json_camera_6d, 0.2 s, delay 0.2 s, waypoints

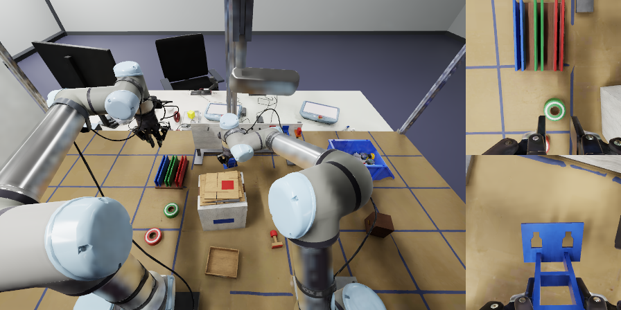R -8 42 1037, 1 56 83, 96 -23 14, 43. L -316 -45 831, 0 68 73, 100 0 -1, 26. Camera 926, 0 -68 -73
{"right": {"position": [-0.008, 0.042, 1.037], "rotation": [-0.262, -0.797, 0.545, 0.965, -0.225, 0.136], "gripper": 0.043}, "left": {"position": [-0.316, -0.045, 0.831], "rotation": [0.005, -0.735, 0.679, 1.000, 0.001, -0.007], "gripper": 0.026}}

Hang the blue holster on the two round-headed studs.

{"right": {"position": [0.112, -0.039, 1.030], "rotation": [-0.098, -0.994, -0.052, 0.995, -0.099, 0.021], "gripper": 0.003}, "left": {"position": [-0.316, -0.045, 0.831], "rotation": [0.004, -0.733, 0.680, 1.000, 0.001, -0.004], "gripper": 0.026}}
